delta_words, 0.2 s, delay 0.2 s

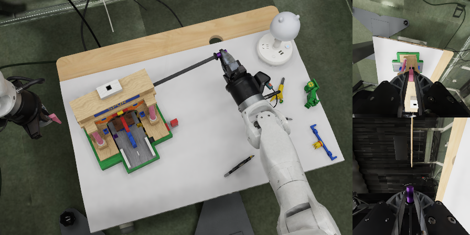R 129 1020 529, -44 0 90, 0 100 0, 14. L -312 923 313, 24 97 11, -44 1 90, 10. Camera 1230, 0 95 32, 100 0 0

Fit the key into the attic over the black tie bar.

R left 17 near 8 tipaway 0 close 14 L right 0 close 10
